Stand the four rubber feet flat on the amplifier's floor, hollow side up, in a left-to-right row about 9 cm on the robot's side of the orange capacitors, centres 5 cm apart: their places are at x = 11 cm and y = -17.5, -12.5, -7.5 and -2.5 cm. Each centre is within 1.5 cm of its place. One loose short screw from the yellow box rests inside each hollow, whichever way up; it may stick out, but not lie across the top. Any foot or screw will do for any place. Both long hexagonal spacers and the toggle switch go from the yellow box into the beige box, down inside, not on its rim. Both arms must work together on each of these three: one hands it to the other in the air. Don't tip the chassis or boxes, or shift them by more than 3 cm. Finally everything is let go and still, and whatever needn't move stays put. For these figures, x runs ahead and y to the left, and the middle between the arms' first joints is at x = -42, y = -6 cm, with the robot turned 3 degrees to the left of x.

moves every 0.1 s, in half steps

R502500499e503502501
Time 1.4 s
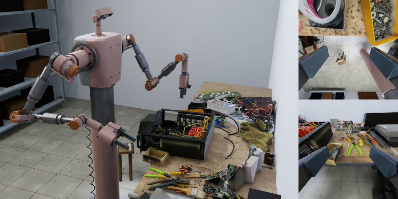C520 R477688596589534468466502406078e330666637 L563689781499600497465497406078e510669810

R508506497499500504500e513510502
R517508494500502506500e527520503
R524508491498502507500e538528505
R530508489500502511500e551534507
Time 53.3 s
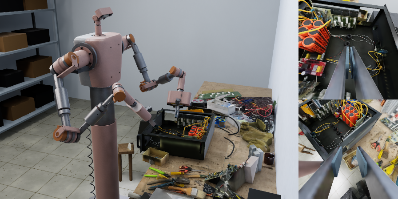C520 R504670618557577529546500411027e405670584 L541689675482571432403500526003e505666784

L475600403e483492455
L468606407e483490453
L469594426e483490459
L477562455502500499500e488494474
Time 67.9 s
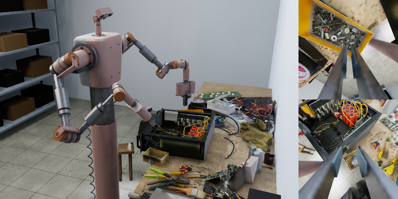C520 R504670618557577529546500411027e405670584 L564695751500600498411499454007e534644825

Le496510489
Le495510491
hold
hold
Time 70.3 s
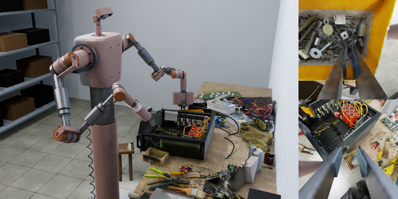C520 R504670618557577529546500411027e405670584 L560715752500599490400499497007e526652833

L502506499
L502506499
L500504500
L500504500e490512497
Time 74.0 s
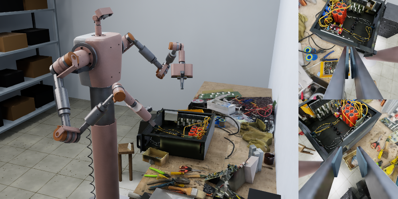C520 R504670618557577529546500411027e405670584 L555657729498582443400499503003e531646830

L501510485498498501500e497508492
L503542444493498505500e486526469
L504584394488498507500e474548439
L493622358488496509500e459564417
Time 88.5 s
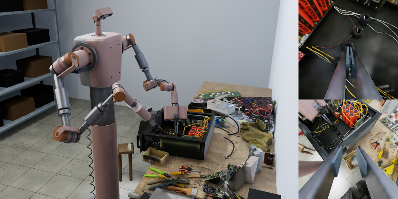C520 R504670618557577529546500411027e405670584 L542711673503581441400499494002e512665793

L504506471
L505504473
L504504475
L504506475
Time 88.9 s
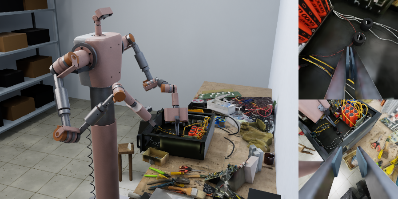C520 R504670618557577529546500411027e405670584 L543712666503581442400500494002e512663787

L502506487
L501506496
L499504498500500500507
L500502500500500500507
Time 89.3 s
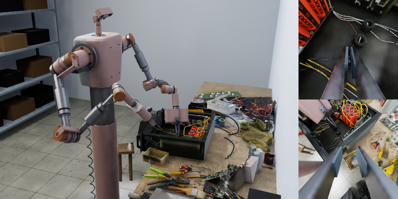C520 R504670618557577529546500411027e405670584 L543713665503581441400500494006e512662786

hold
hold
hold
hold
L498466507
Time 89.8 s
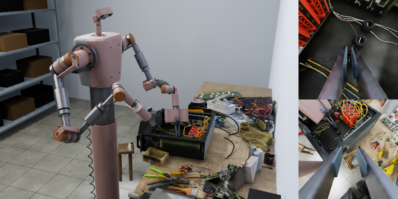C520 R504670618557577529546500411027e405670584 L543712665503581442400500495007e513661786

L498432513
L504410528511500500500
L509402542524500502500
L513394542526500501500
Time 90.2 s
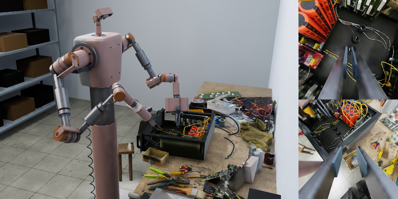C520 R504670618557577529546500411027e405670584 L544695673502588452400499494007e520654784

L513394542525498499500
L511394543525498499500
L511394543526498501500e551404471
L508436523515500501500e535434485
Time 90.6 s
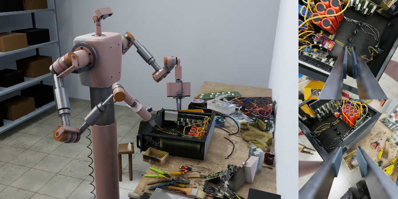C520 R504670618557577529546500411027e405670584 L546674681502594467400500492007e529639778

L506480504
hold
hold
hold
L508510521503498501500e503504514
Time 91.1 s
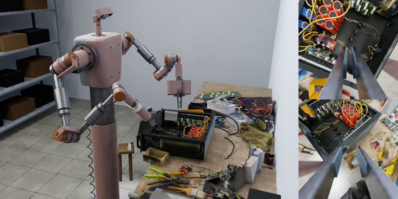C520 R504670618557577529546500411027e405670584 L547673682502595469400500493007e530637780

L530532570509498501500e512518549
L553558634517498500500e519530593
L565576689522496503500e520536631
L562578722527496503500e517534656
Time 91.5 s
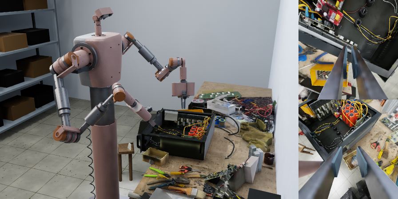C520 R504670618557577529546500411027e405670584 L557685712501598482400500492007e533642798

L549570733529496502500e508524661
L533554718526496501500e497512650
L518536677522498501500e493504622
L509518612513500502500e493498575
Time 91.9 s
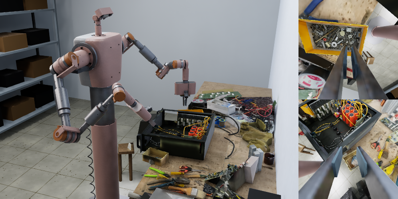C520 R504670618557577529546500411027e405670584 L563695752500600499400500491007e534644825

L504506545e496498531
L500502511
hold
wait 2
L499510498498504501500e497504503
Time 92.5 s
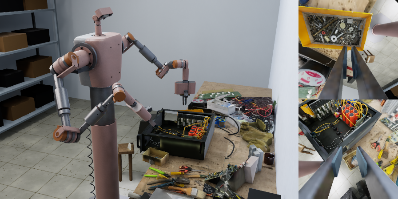C520 R504670618557577529546500411027e405670584 L563696755500600500400500492007e533645828

L496538495494516502500e490514512
L493568492490526502500e479524525
L489584493487530500500e473528531
L487578498489528500500e475526530
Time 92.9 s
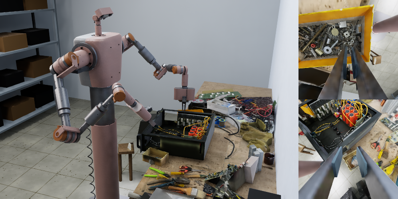C520 R504670618557577529546500411027e405670584 L561709753498600491401499512007e529649832

L490552502494516500500e482516521
L494522502e493508509
L499506503
hold
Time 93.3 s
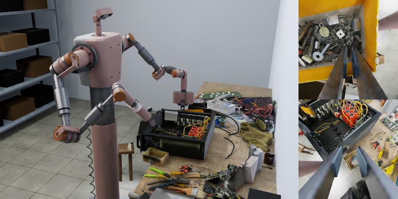C520 R504670618557577529546500411027e405670584 L560714753497599490401499517007e527651835

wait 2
L503502501
L504502501
L503502501
L503504503
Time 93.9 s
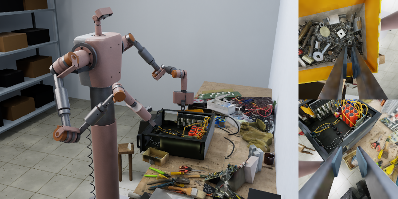C520 R504670618557577529546500411027e405670584 L560714753498599490401499517007e527651835

L503504503
L503504503500502500500e491512499
L503502501e490512497
L500502500
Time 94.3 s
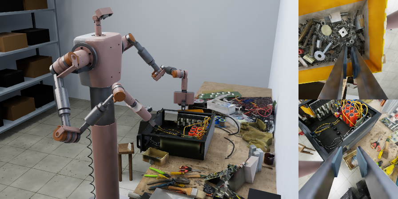C520 R504670618557577529546500411027e405670584 L561715754498599490402500518007e526652834

L500504500
L501506502
L501506502
hold
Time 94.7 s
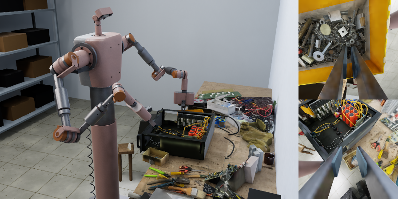C520 R504670618557577529546500411027e405670584 L561715754498599490402500517007e526652834

L502504499
L502504499
L500506500
hold
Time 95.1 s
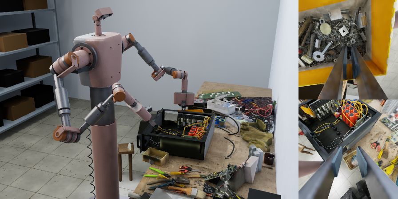C520 R504670618557577529546500411027e405670584 L561716754498599490402500517007e526652834

L500500500
hold
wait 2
L500500500500500500495
L500500500500500500495
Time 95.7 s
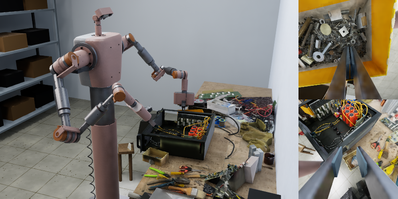C520 R504670618557577529546500411027e405670584 L561716754498599490402500517002e526652834

hold
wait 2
L501454496
L501408491
L499414481491488499500
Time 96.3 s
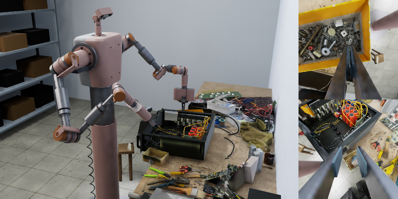C520 R504670618557577529546500411027e405670584 L561706753498599489401500515002e528650834

L497440475480476499500
L496472484487486500500
L499494498
hold
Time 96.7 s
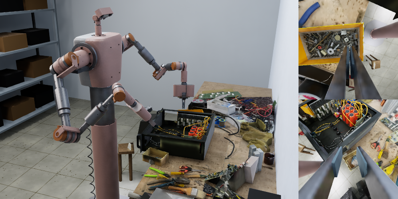C520 R504670618557577529546500411027e405670584 L561700750499598482400500507002e528650834

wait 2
L496492484497498499500e502502489
L489478447496494499500e506504459
L475456398492488501500e512504421
L464434360487484498500e514500393
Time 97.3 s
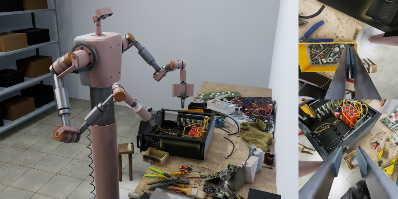C520 R504670618557577529546500411027e405670584 L557694736500597478400500498002e529650824

L453416343485484499500e511494374
L443408344485484499500e506486370
L443408361485486499500e501480380
L449422391489490498500e497478405
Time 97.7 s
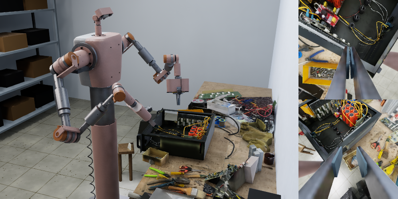C520 R504670618557577529546500411027e405670584 L546676706504595468401499486001e530648801

L464448432493494498500e497484439
L484478474e497494475
L498496494
hold
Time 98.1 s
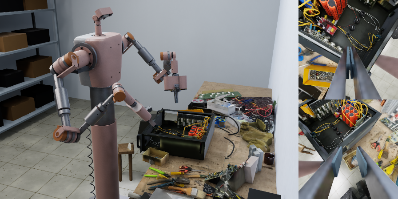C520 R504670618557577529546500411027e405670584 L543671700505594466401500484001e530647794

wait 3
L503520490e496506499
L507568468499500503500e481522494
L510624447e465540487
L507658444e458548484
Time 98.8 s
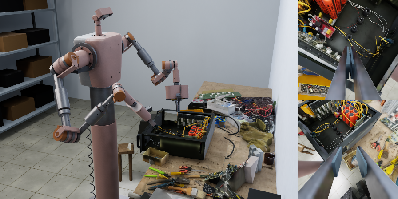C520 R504670618557577529546500411027e405670584 L546689693505594465401499484001e526651792

L501654457e458542485
L498606477502500499500e471528491
L496546495e486512497
L497510499
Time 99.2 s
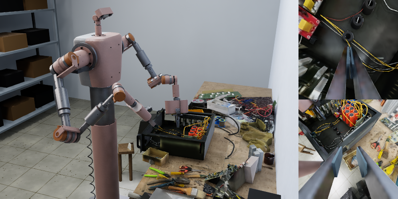C520 R504670618557577529546500411027e405670584 L545707689505594466401499484001e520657790

hold
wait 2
L502504489
L504510477
L506512475
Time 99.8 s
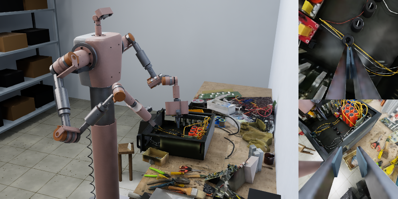C520 R504670618557577529546500411027e405670584 L546709686505594466401499484001e520656788

L504512475
L506512475
L506512475
L506510475e487496471
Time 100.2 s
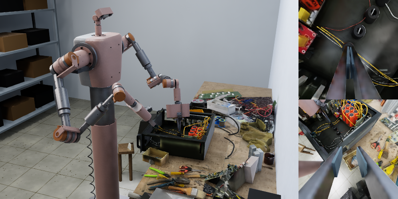C520 R504670618557577529546500411027e405670584 L547711680505594466401499484001e519655783

L504510475e487496471
L503510478
L505510479
L504510488
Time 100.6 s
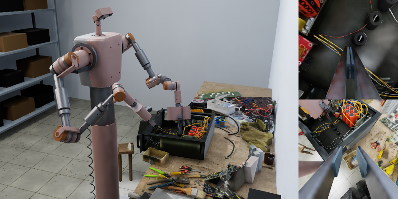C520 R504670618557577529546500411027e405670584 L548713676505594466401499484001e517654779

L501508496
L500504500502500499510
L500502500502500499510
hold
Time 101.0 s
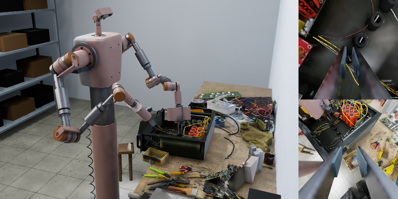C520 R504670618557577529546500411027e405670584 L548714675505594466401499484010e517654778

hold
hold
hold
L499464504
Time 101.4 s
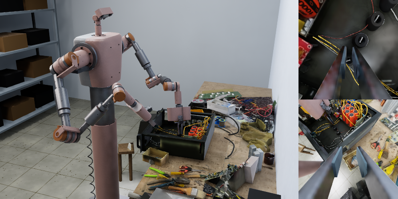C520 R504670618557577529546500411027e405670584 L548713676505594467401500484010e518653778

L499428509
L508408521
L519400534
L525398540500498500500
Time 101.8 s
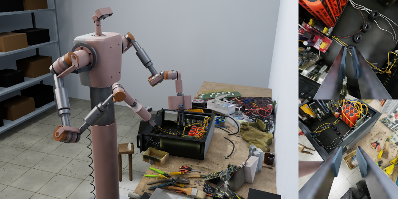C520 R504670618557577529546500411027e405670584 L549697680505594467401500485010e522649780

L523396539500496500500
L523396539e546448521
L523396539502498499500e549440523
L515440524
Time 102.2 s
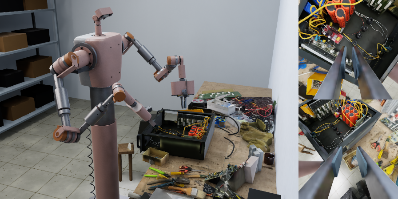C520 R504670618557577529546500411027e405670584 L555674689506595468402500482010e531640784

L504482505
hold
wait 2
L512510515e503506514
L541532555499500504500e508518550
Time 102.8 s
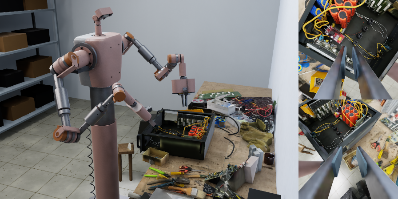C520 R504670618557577529546500411027e405670584 L557674691505594468401500483010e532639788

L574558609500498506500e512530596
L598574658502494506500e511534634
L607578689501494504500e504528656
L602568703502494499500e495520661
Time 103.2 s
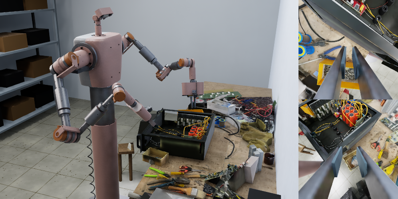C520 R504670618557577529546500411027e405670584 L573687719503595468402497482010e534644810

L586550694503494497500e486508648
L563532660502496495500e484500619
L538518603e487496575
L515506541e494498530
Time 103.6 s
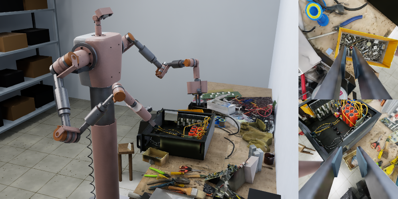C520 R504670618557577529546500411027e405670584 L587695752506595470402500479010e531645834

L503500508
hold
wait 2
L499538498e489514500
L498610501e470542498
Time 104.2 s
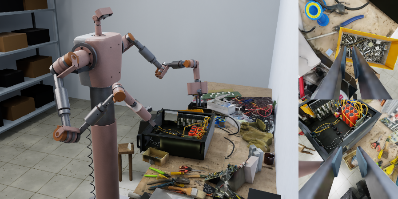C520 R504670618557577529546500411027e405670584 L588700752507595469402500480010e530647835

L493628505e465546498
L489572504e481524501
L496518501
hold
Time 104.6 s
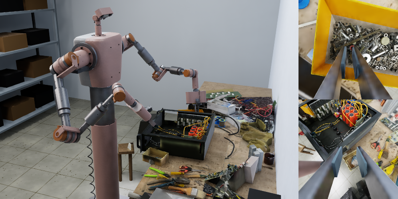C520 R504670618557577529546500411027e405670584 L586714752505595470402499480010e526652835

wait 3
L501500502
L501502504
L503504503
L503504503
L503504503
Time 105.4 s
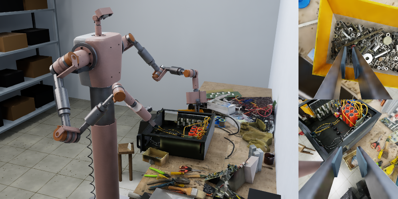C520 R504670618557577529546500411027e405670584 L587714753506595470402499480010e526652835

L501502502500498500500
L500502500
L500504500
L500504500
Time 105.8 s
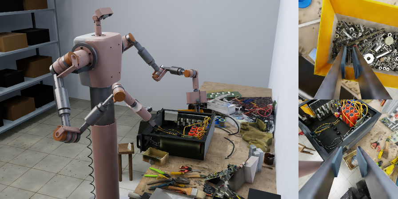C520 R504670618557577529546500411027e405670584 L587714753506595470402500479010e526652835

L501506502
L500504500
L500504500
L500504500
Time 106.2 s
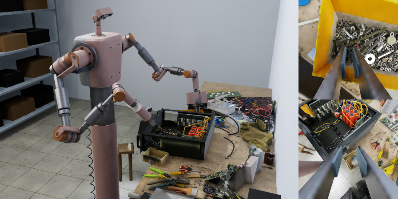C520 R504670618557577529546500411027e405670584 L587715753506595470402500479010e526652835

L500504500
hold
L498504501
L498506501
L500500500
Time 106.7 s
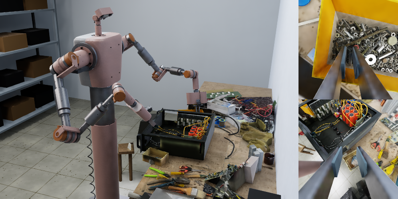C520 R504670618557577529546500411027e405670584 L588716753507595469402500479010e525652835

L500500500
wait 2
L500502500500500500495
L500500500500500500495
L498500501500500500495
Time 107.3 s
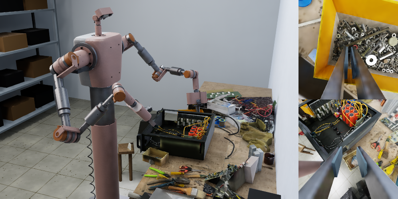C520 R504670618557577529546500411027e405670584 L588716753507595469402500478005e525652834

L498502501500500500495
hold
L500500500500500500507
hold
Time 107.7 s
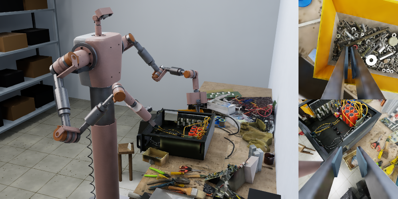C520 R504670618557577529546500411027e405670584 L588716753507595469402501479005e526652834

L501454496
L501408491
L496414484501488504500
L494438483503474509500
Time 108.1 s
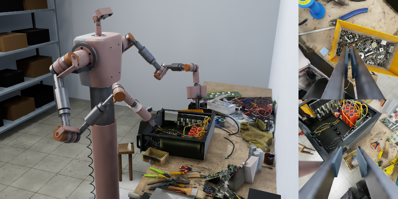C520 R504670618557577529546500411027e405670584 L587702752506596472404497471005e529648833

L495470487502484506500
L501488491
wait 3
Le500500500
L498498494499496503500e501500496
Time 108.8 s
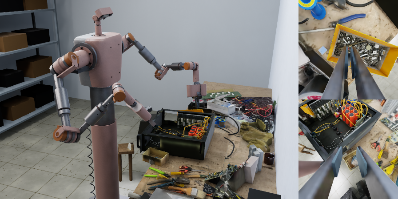C520 R504670618557577529546500411027e405670584 L586700750505596472406495467005e530648831

L495496487498490505500e502500489
L492496479498488507500e505500483
L490494472499484509500e506498476
L487490464498480511500e505500473
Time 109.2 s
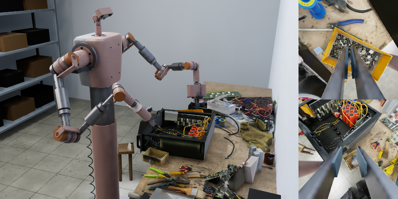C520 R504670618557577529546500411027e405670584 L584699746503596472411490456005e530648827

L483488459496478512500e505500466
L482488456497474514500e504498464
L478486451497472516500e506496459
L476484445498470518500e506494453
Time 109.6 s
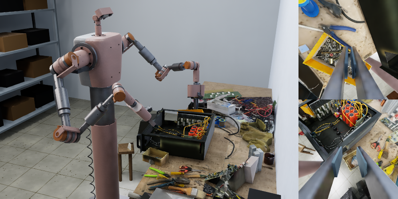C520 R504670618557577529546500411027e405670584 L580696736498595470424479438005e531648820

L472482442501470519500e507494449
L472478440501468519500e506492447
L469476439501466521500e504490447
L465474438501466521500e503488445
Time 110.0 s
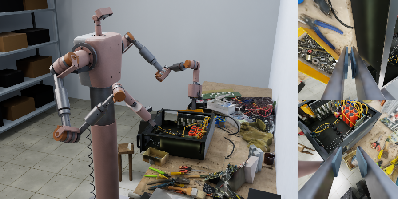C520 R504670618557577529546500411027e405670584 L574692724492595469448470420005e533646809

L461472435501466521500e501488444
L460472436504464522500e500486442
L458470437506464521500e500482441
L458466437508466521500e500480441
